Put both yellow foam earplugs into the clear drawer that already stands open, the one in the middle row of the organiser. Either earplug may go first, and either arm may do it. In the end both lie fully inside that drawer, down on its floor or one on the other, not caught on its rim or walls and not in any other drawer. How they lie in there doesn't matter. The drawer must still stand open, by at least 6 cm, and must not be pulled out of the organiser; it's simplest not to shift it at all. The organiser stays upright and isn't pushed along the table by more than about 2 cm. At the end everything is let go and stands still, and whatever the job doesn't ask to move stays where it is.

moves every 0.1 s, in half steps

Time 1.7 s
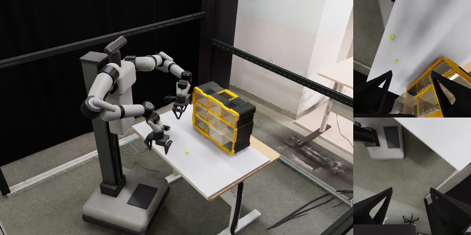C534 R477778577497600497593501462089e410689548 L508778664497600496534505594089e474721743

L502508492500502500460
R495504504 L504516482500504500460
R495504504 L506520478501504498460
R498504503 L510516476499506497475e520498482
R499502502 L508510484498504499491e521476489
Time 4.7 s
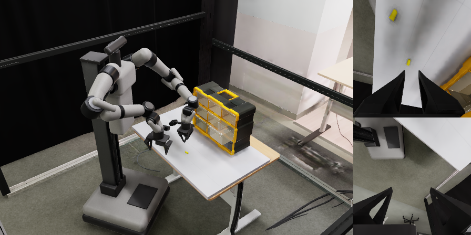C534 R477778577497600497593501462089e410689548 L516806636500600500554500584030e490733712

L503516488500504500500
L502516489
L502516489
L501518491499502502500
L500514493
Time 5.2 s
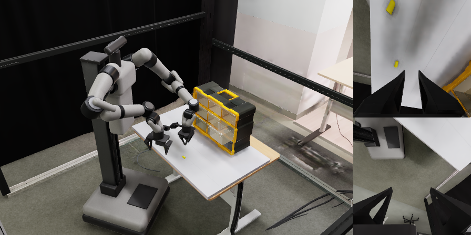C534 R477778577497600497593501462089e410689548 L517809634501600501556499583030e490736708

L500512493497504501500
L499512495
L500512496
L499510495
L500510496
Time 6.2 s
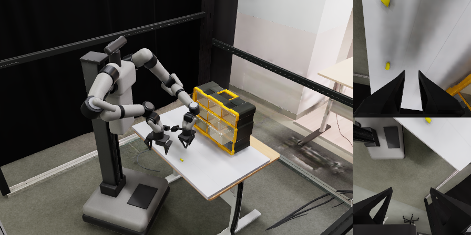C534 R477778577497600497593501462089e410689548 L518813632502600500559499581030e490739705

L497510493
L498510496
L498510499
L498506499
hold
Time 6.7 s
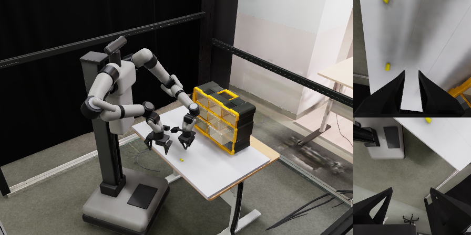C534 R477778577497600497593501462089e410689548 L518815631502600500559499581030e489740703

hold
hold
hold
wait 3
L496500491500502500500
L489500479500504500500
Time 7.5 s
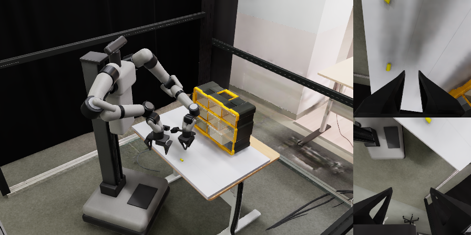C534 R477778577497600497593501462089e410689548 L517815630501600500559500581030e489740703

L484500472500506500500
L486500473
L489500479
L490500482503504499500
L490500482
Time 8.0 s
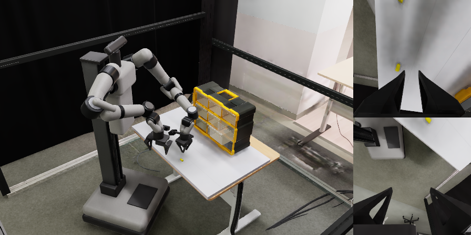C534 R477778577497600497593501462089e410689548 L514816624500600500562500579030e489742699

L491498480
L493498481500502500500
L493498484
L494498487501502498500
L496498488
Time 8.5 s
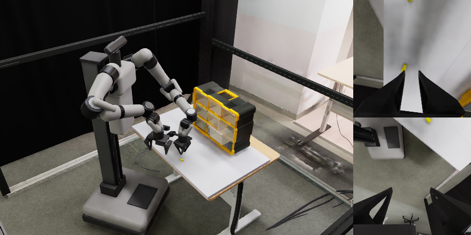C534 R477778577497600497593501462089e410689548 L511816620499600500564501577030e489743695

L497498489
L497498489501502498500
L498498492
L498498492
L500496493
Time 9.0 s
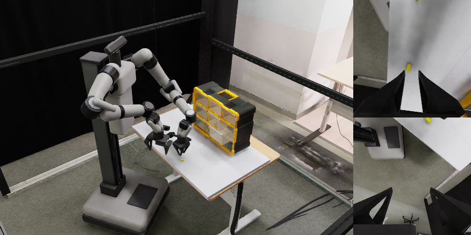C534 R477778577497600497593501462089e410689548 L509816618499600500564501576030e489743694

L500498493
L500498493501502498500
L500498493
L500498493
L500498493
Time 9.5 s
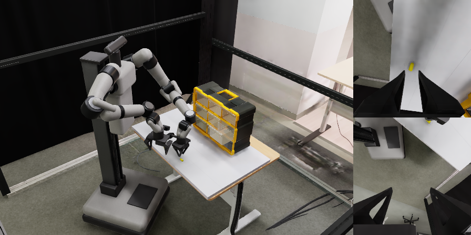C534 R477778577497600497593501462089e410689548 L508816616498600499565501576030e489743692

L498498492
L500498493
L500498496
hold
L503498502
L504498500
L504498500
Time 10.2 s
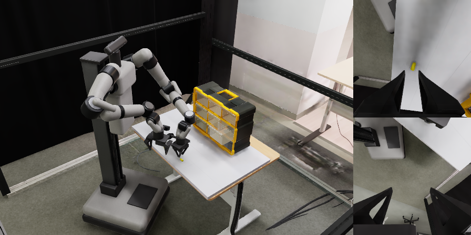C534 R477778577497600497593501462089e410689548 L508816615499600500565501576030e489743691

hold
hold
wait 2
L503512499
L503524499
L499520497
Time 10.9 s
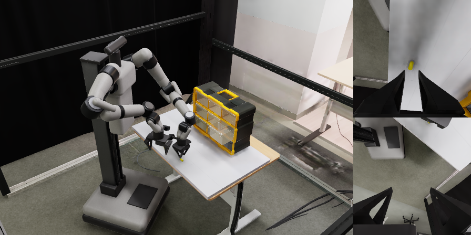C534 R477778577497600497593501462089e410689548 L510818615502600501565498576030e489744690

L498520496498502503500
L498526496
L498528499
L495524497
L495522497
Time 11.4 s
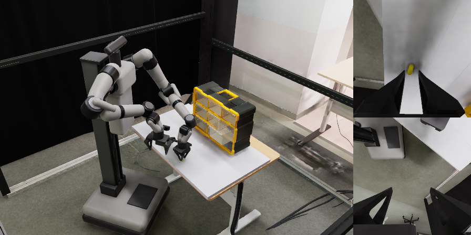C534 R477778577497600497593501462089e410689548 L511823614501600501565498576030e487745687

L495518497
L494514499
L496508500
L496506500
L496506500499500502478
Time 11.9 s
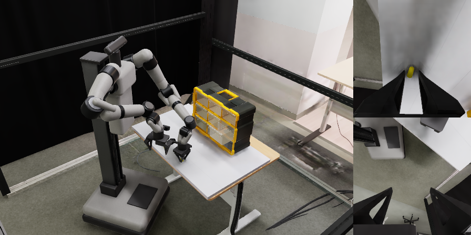C534 R477778577497600497593501462089e410689548 L511825614501600501565499576025e487746686

L496504500499500502478
L496504500499500502489
L496504502
L495502501
L496502502
L494490499
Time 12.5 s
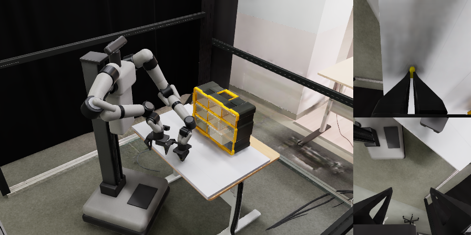C534 R477778577497600497593501462089e410689548 L510825614501600500565500576005e486747686

L490480496500498500500
L495470497499496497500
L501478498
L503480499501492498500
L498476496502488497500
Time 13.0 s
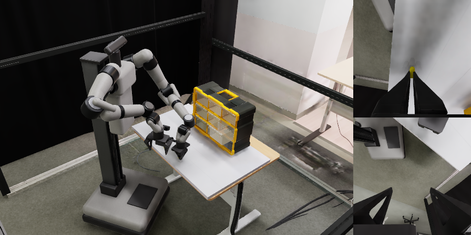C534 R477778577497600497593501462089e410689548 L508821613500600500562500579005e486747689

L494468491500488496500
L494468491500488496500
L494472494500486496500
L495476497501488498500e512480515
L503474499501488498500e519470514
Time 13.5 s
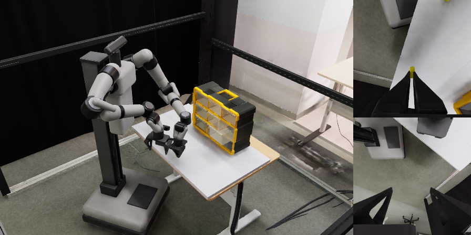C534 R477778577497600497593501462089e410689548 L504815610501600500553499585005e487745692

L517472506501486494500
L528464503500484493500
L518466502500484496500
L518468504500484496500e520464513
L523468505500486496500e525456513
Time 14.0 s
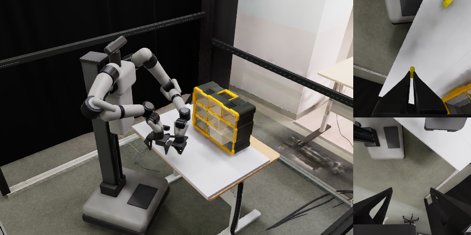C534 R477778577497600497593501462089e410689548 L508809611504600501541498591005e490741695

L528468508500488496500
L529470506500488496500
L526472507500488496500
L525472508500488496500e520460510
L527470509500488496500e523452509
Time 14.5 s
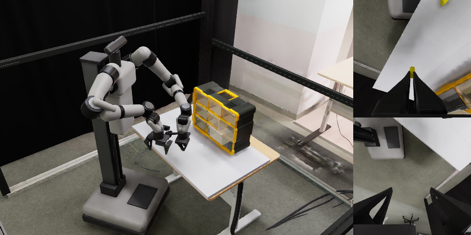C534 R477778577497600497593501462089e410689548 L512804612505600501532497595005e493735697

L526472507500490496500
L528478508500488496500
L524476507499488497500
L525470508499488497500e515460507
L528470508502488497500e517454503
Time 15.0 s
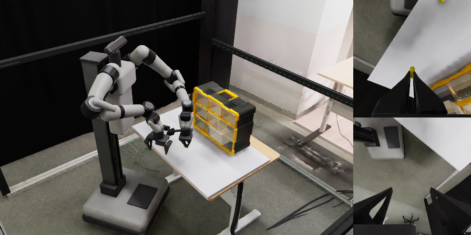C534 R477778577497600497593501462089e410689548 L517798614507600501522497598005e495729699

L531470507501490494500
L529474511500488496500
L524476510501488498500
L524472507502488497500e511464502
L525472506500488496500e511456502
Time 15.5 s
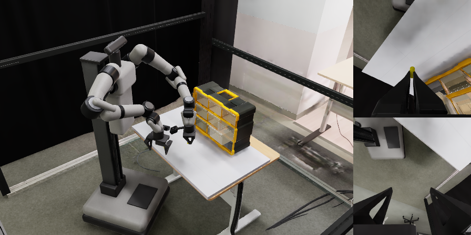C534 R477778577497600497593501462089e410689548 L522793615509600503512496599005e497723700

L528472508500488496500
L529474513500488496500
L526476511501488498500
L526472511502486497500
L524472507500488496500e507462500
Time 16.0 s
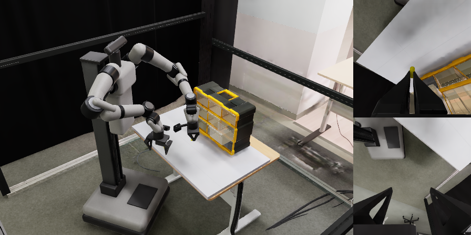C534 R477778577497600497593501462089e410689548 L527789617510599503502496600005e498719701

L521472508499490497500e507456500
L528470508500490496500
L531472510500486496500
L527474509501486498500
L526474511502486497500
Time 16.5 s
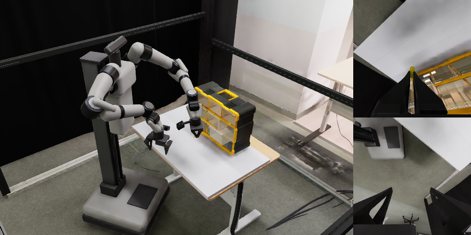C534 R477778577497600497593501462089e410689548 L532783618511599504492497600005e499712701

L527472509502486497500e504462498
L524474510502488497500e504460498
L527472509500490496500
L524474507499488497500
L526476511499486497500
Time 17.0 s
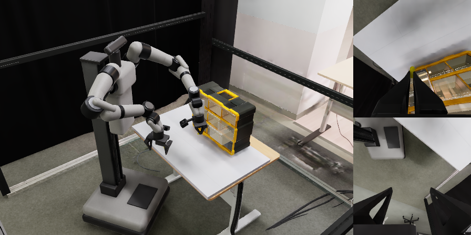C534 R477778577497600497593501462089e410689548 L537779620512599506484497599005e500708701

L529472511500486496500
L528474512502486497500e502464497
L520480510501490498500e501464494
L512486503
L504492498
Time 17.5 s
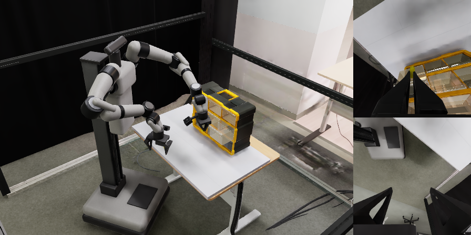C534 R477778577497600497593501462089e410689548 L542775622514599507475497597005e500703701

hold
L500496500
L500496500
hold
hold
hold
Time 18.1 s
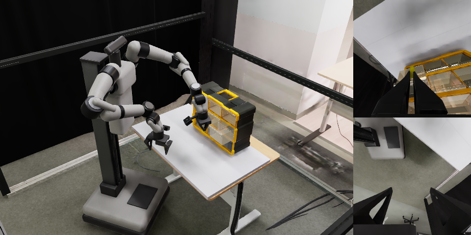C534 R477778577497600497593501462089e410689548 L542775622514599507475497597005e500702700

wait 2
L510492504501494498500
L519486507499490497500
L525482508499486497500
L518490509501490498500
L520490513503490499500e500480493
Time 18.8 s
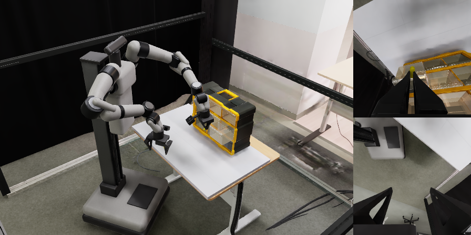C534 R477778577497600497593501462089e410689548 L545773622515599507468498595005e500701700

L523490512501490498500e501476491
L533484511500488496500
L526484507499488497500
L524488507501488498500
L520490505501492498500
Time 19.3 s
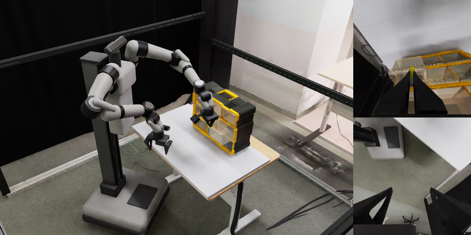C534 R477778577497600497593501462089e410689548 L551770625516598509458498591005e500698699

L521494508501492498500
L524496510501490498500e501488491
L529496513501486498500e500486488
L530494512499488497500
L526496507498490499500
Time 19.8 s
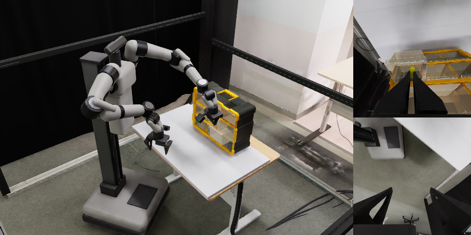C534 R477778577497600497593501462089e410689548 L557769628516598511450498587005e501696697

L524498507498490499500
L521506508498490499500
L516518508501494498500
L519522507501494498500
L519526507500494500500
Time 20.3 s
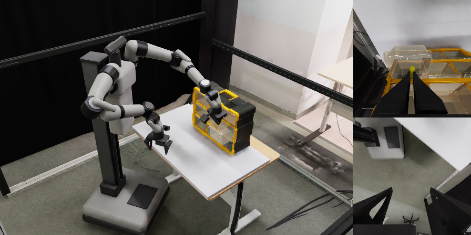C534 R477778577497600497593501462089e410689548 L563771630517598512444499583005e501697695

L516524508500494500500e501506487
L511526505e500504488
L503530502
L503530499
L503532502
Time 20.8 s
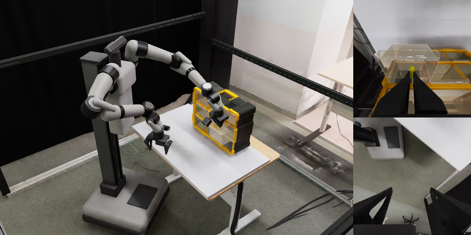C534 R477778577497600497593501462089e410689548 L566776632518598513442500581005e501699693

L502532504
L503530502
L504530500
L503532502
L501528503
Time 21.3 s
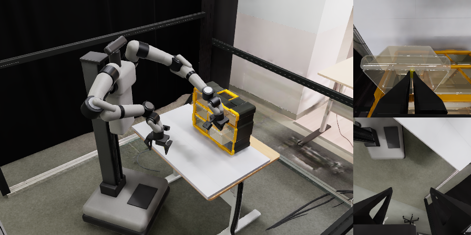C534 R477778577497600497593501462089e410689548 L567782633518598513442500581005e501703692

L500520500
L499510497499500502520
L499506497499500502520
L498504499499502502512
L497506501
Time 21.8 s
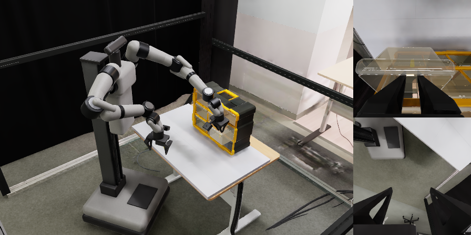C534 R477778577497600497593501462089e410689548 L567784632517598513442500582025e501704691

L497504501
L497504501
hold
L498490499
L497478498
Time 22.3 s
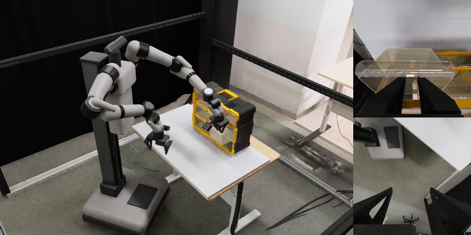C534 R477778577497600497593501462089e410689548 L567785632517598512443500582025e501704691

L497470498
L496468500
L497464498
L496464500
L493466500
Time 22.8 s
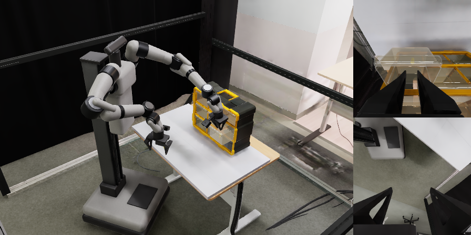C534 R477778577497600497593501462089e410689548 L565779631516598511443500582025e501701693

L495466501
L496472502
L491474504
L484474504
L480472502
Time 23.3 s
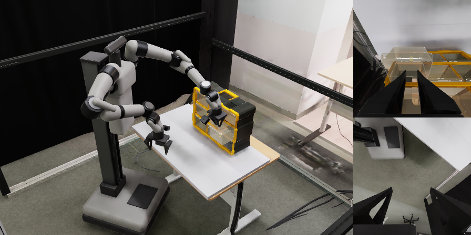C534 R477778577497600497593501462089e410689548 L562772630516598511443500582025e501697695

L482472503
L490484505
L499494506
L500498507
L500498504
L500498504
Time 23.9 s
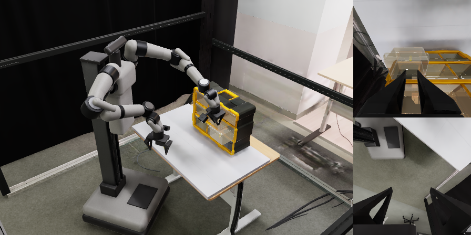C534 R477778577497600497593501462089e410689548 L560769630517598511443500583025e500695697

L500498504
L500498504
hold
hold
hold
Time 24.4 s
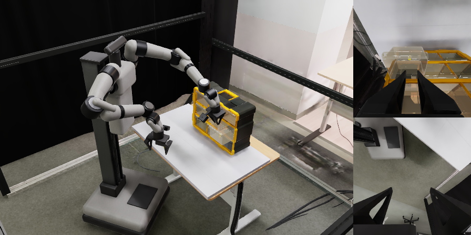C534 R477778577497600497593501462089e410689548 L560769631516598512443500582025e500695697

hold
L487500499498496499505
L475500499497492501505
L469500497495492501500
L473500498495490501500
L478500501496492500500
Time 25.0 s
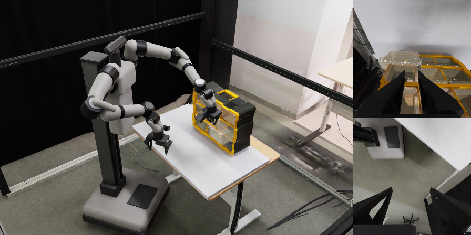C534 R477778577497600497593501462089e410689548 L554769631514598511437500578029e500694700

L479502499496494500500
L475502499495492501500
L472504499495490501500
L472504499495492501500
L472506499495492501500
